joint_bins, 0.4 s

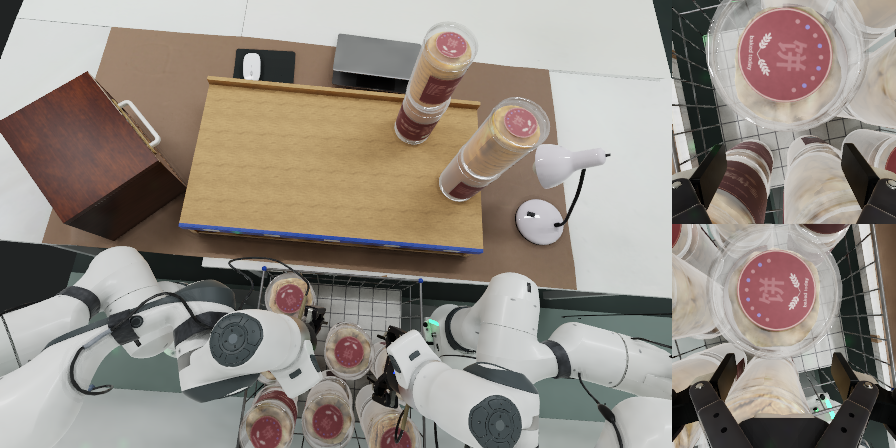R joints 76 -78 35 -169 29 113 7, -81 -129 189, 10 31 -94, 98 -20 3, 88. L joints -57 -52 -43 -155 -45 125 35, -60 2 185, -6 -32 -94, -98 19 0, 87. Camera 2 -1 970, 27 -2 -96, 8 -100 4

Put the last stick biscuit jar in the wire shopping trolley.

123 142 136 125 136 145 124 255 132 143 119 130 126 143 128 255
